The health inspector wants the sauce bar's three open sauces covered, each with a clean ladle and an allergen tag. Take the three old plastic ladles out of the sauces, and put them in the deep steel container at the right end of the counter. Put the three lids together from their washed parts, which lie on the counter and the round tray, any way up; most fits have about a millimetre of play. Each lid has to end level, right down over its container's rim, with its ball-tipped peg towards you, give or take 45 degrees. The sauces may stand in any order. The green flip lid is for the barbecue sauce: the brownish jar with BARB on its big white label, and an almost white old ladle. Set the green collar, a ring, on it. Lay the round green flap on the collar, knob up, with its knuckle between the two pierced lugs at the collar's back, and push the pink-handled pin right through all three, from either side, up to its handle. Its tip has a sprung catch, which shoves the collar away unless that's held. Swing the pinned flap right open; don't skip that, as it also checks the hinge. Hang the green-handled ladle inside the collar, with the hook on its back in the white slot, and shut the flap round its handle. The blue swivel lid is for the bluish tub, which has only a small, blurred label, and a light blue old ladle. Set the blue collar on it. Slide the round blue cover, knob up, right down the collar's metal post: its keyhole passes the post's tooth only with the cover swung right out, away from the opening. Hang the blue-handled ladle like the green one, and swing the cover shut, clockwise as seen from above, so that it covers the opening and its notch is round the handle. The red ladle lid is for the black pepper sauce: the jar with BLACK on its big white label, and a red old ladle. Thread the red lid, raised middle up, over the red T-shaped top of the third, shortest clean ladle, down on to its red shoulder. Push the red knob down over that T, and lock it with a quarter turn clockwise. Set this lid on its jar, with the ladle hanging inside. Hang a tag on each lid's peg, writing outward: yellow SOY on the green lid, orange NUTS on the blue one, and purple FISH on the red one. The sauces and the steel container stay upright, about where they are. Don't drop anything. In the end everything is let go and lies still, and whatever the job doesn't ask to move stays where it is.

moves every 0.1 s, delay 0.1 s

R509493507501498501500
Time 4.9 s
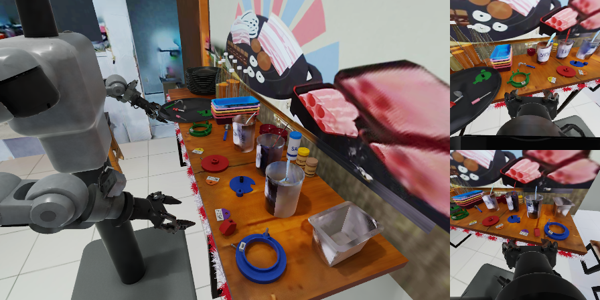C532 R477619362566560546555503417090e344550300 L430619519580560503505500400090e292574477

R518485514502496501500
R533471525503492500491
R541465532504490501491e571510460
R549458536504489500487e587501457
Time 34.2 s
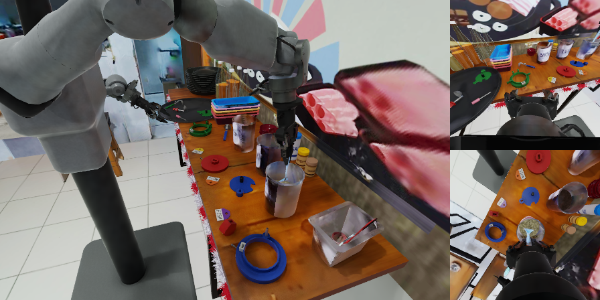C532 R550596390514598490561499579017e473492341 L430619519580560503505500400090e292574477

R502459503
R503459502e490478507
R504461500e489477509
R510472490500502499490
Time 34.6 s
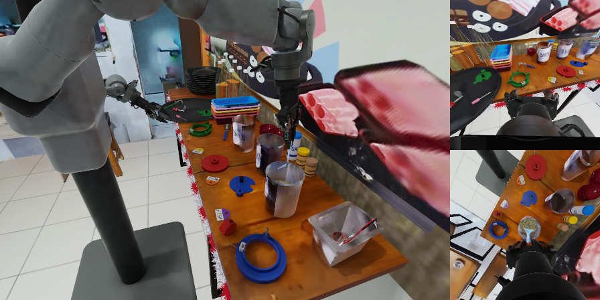C532 R550582390514599491561499579017e470486341 L430619519580560503505500400090e292574477

R513484484500504499490
R519503469500506499490
R525515459501507499490e503506497
R530525448500510500490e507512498
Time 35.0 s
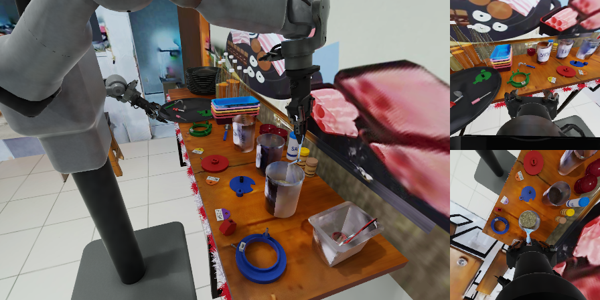C532 R556577383515598491565497576017e469484341 L430619519580560503505500400090e292574477

R532525443499511499490
R533527445500510499490
R532527444501510500490
R527527453501508500490
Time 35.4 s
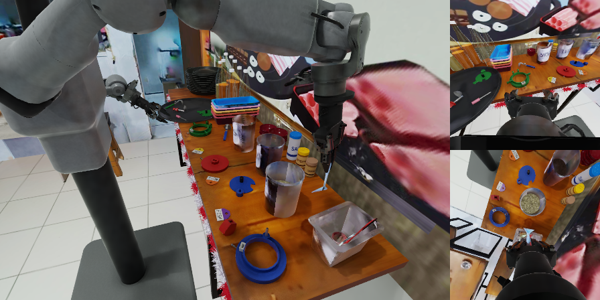C532 R569586362515598489574496567017e473491340 L430619519580560503505500400090e292574477

R522527461500507499490
R512533477500505500490
R505538487
R500541495
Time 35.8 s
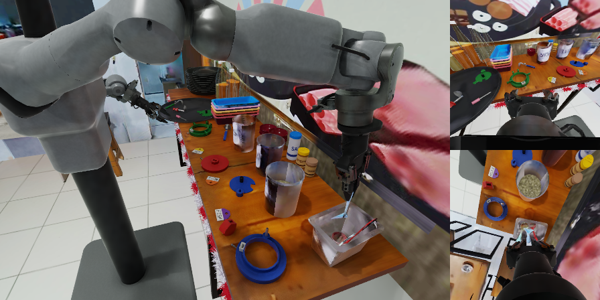C532 R577597349516598489579494561017e477501341 L430619519580560503505500400090e292574477

R499541497
R498533497
R498526497
R499513498
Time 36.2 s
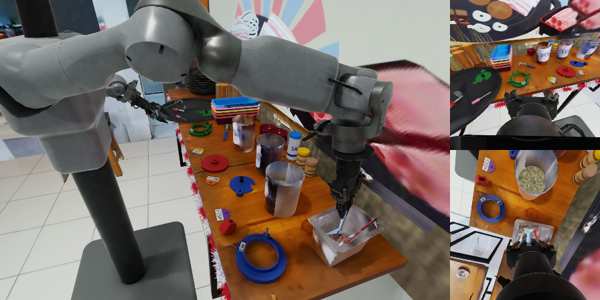C532 R577611349515598489579495561017e479508342 L430619519580560503505500400090e292574477

R499505498
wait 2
R500503500
R500506500
R500507499
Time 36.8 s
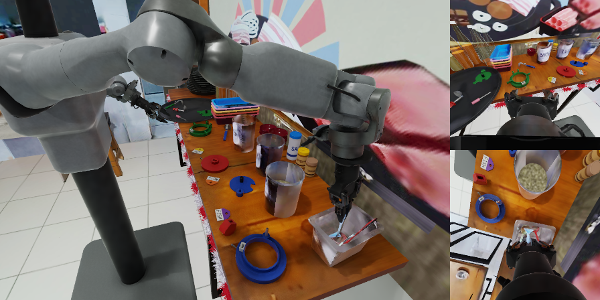C532 R577614348515598489579495560017e480509342 L430619519580560503505500400090e292574477

R500507499
R500507500
R500507500
R500507500
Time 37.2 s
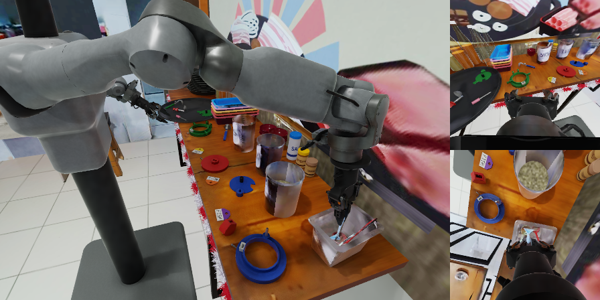C532 R577616348515598489580495560017e480511342 L430619519580560503505500400090e292574477

R500507500
R500507500
R500507500
R499508500
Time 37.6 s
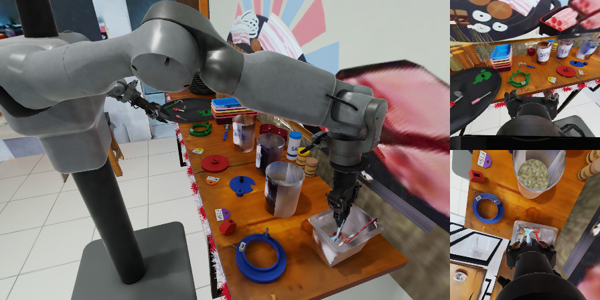C532 R578618348515598489579494561017e481512342 L430619519580560503505500400090e292574477

R500500500
R500500500
hold
R500502503
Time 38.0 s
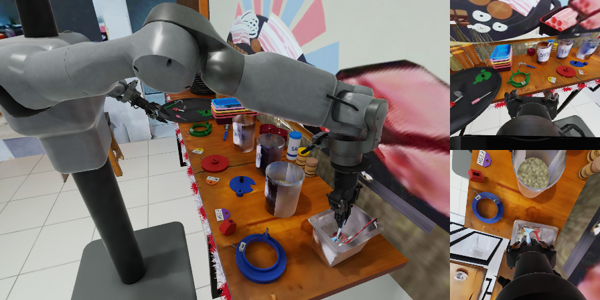C532 R578618348515598488580495560017e481512343 L430619519580560503505500400090e292574477

R500501502
R499501502
R499501502501500499522
R500501502501500499522
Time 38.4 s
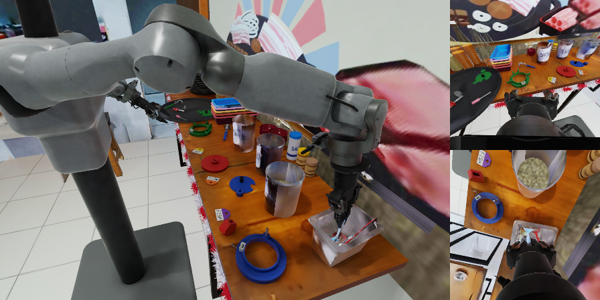C532 R578618349515598489579494561019e481512343 L430619519580560503505500400090e292574477

R500499499500500500519
R500499499500500500506
hold
hold
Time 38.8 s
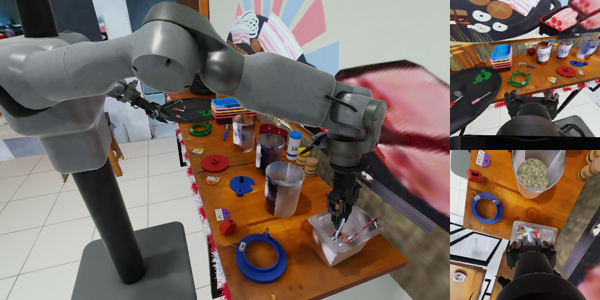C532 R578618349516598489579494561037e480511342 L430619519580560503505500400090e292574477

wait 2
R499489500
R498477501
R498466502
R498463503
R495468503
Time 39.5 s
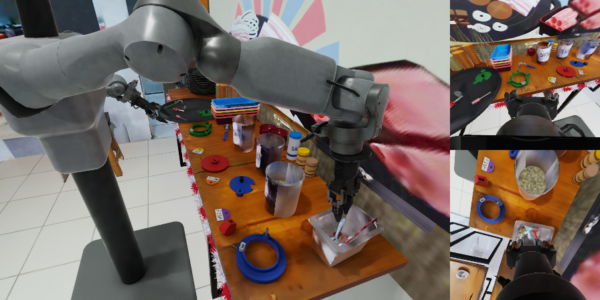C532 R577609349515598489579495561037e479507341 L430619519580560503505500400090e292574477

R493475502501501500500
R484491501502503502500
R479503500503505503500
R464521499504507504500
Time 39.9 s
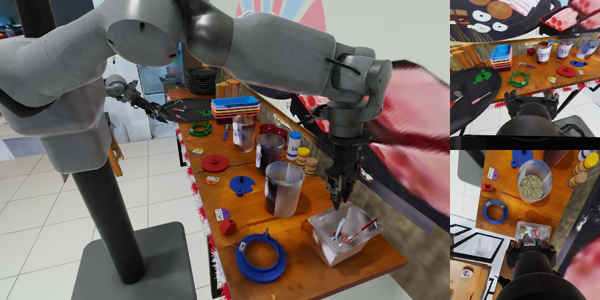C532 R571602350513599491582495557037e475501335 L430619519580560503505500400090e292574477

R455531498505509505500
R447537498506509506500
R448536498506510506500
R454531499505508506500
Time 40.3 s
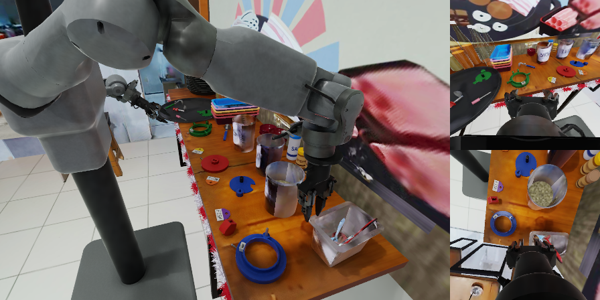C532 R553615349506600496589496545037e470500325 L430619519580560503505500400090e292574477

R462526499504507505500
R472519500503505503500
R479514500503504502500
R489507500502502501500
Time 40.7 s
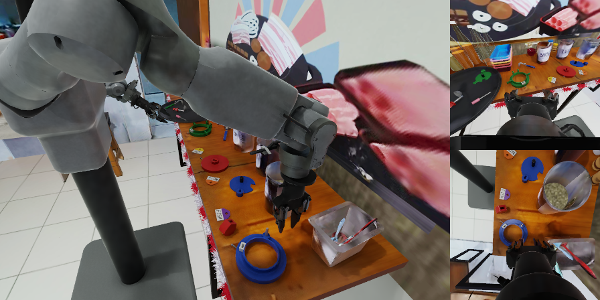C532 R541624349501600500592499538037e467502318 L430619519580560503505500400090e292574477

R496502500
hold
hold
R499512501
R499523502
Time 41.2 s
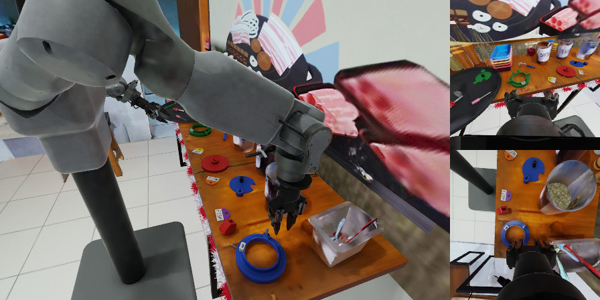C532 R541625349502600501593498537037e466503317 L430619519580560503505500400090e292574477

R496533501
R497535502501500500500
R497529501
R497523500
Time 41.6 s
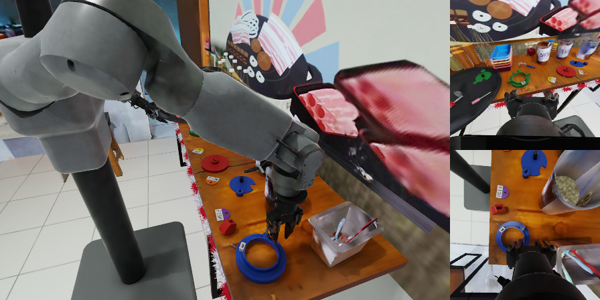C532 R540636350502600502593497538037e469507319 L430619519580560503505500400090e292574477

R499517500
R499516501
R499509501500500501462
R499504501500500501462
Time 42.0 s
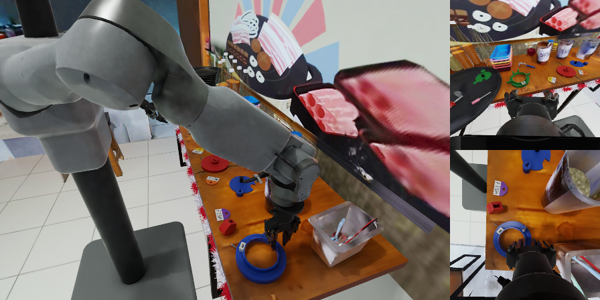C532 R539643349502600502593498537032e470510320 L430619519580560503505500400090e292574477

R501501501500500500474
R500501501500500500476
R500501501500500500476
R500501501500499500476
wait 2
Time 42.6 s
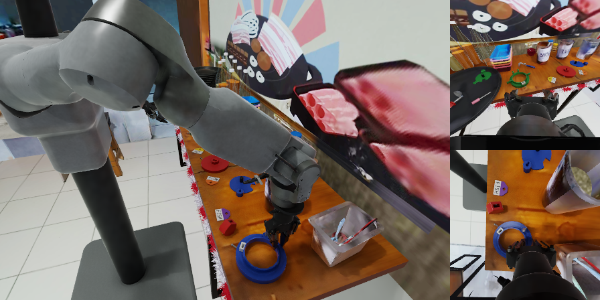C532 R539643349501600502593498538024e470510320 L430619519580560503505500400090e292574477

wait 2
R500489501
R500478501
R503463502
R504457503
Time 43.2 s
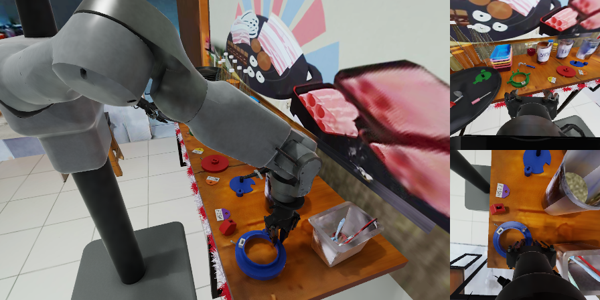C532 R539636350500600502592499538024e469507320 L430619519580560503505500400090e292574477

R509450514500497499490
R512446523500493499490
R516443534501491498490
R519442538501491498490
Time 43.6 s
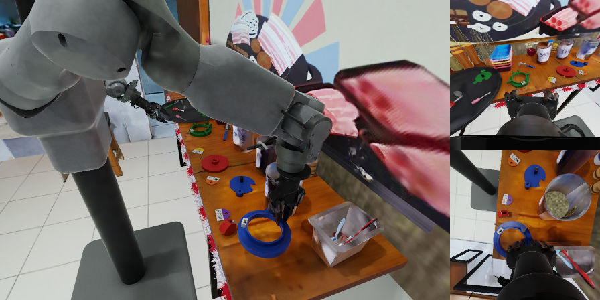C532 R542617358500600502589499545024e468499322 L430619519580560503505500400090e292574477

R520447542500489499490
R521451545500488498490
R522465550500487498490
R522477551500487499490
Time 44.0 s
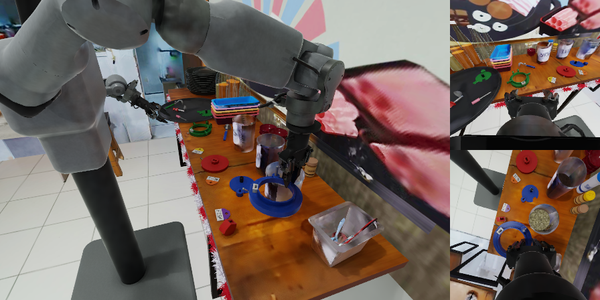C532 R548600372501600502582498558024e470494331 L430619519580560503505500400090e292574477

R518492546499489500490
R515500540499490500490
R510503529499492500490
R508502521500495500490e506500525
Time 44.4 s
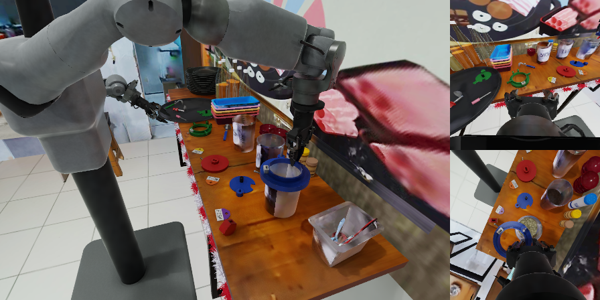C532 R555597390501600501570498571024e476495346 L430619519580560503505500400090e292574477

R504500510e502497515
R503499501
hold
hold
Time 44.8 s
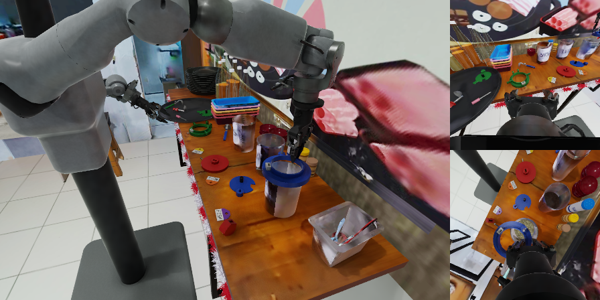C532 R556597393501600502569498572024e477495351 L430619519580560503505500400090e292574477

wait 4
R502500508
R505502516
R506506525
R507508529499500501490
R505511523e506511528
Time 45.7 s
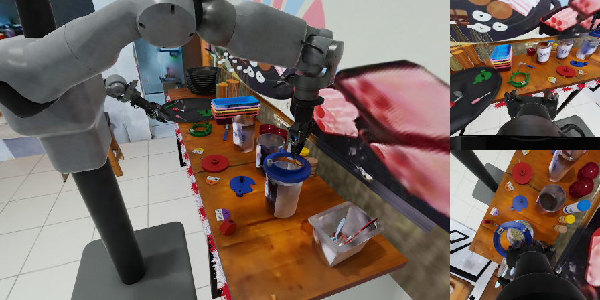C532 R559598400500600501570499572024e479498357 L430619519580560503505500400090e292574477

R503515516
R501515504
R500514501
R500509500
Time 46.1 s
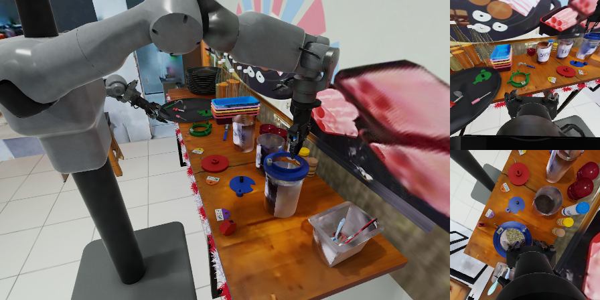C532 R559603405500600501569499572024e481501363 L430619519580560503505500400090e292574477

R500504499
hold
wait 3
R500504500
R500506500
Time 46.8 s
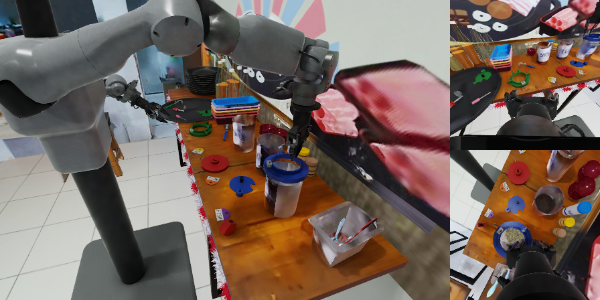C532 R560604405500600501569499572024e481502364 L430619519580560503505500400090e292574477

R499507499
R499507499
R499507500
R499507500
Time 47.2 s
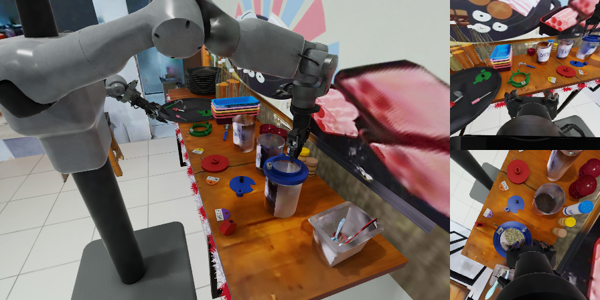C532 R560606405500600501569499572024e481503364 L430619519580560503505500400090e292574477

R499507499
R500506499
R499506500
R499506500
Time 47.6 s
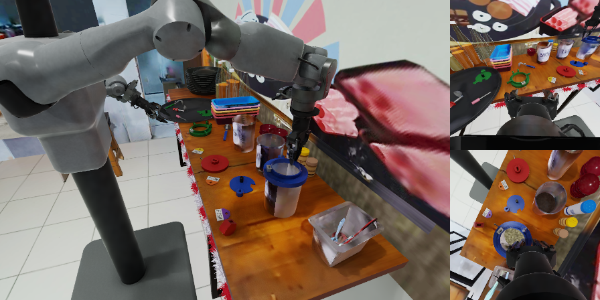C532 R560608405500600501569499572024e482503364 L430619519580560503505500400090e292574477

R499506500
R499506500e500499505
R500500500
R500500500
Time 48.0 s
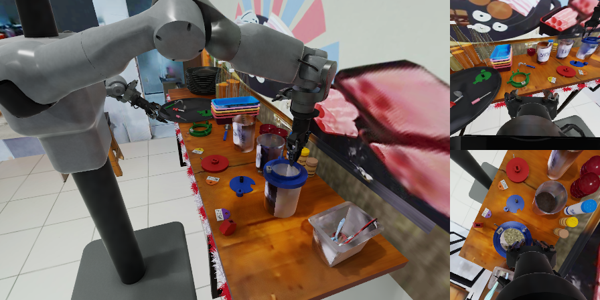C532 R560609405500600501570499572024e482503365 L430619519580560503505500400090e292574477

hold
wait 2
R499501500501500500514
R499501500501500500514
R499501500500500500512
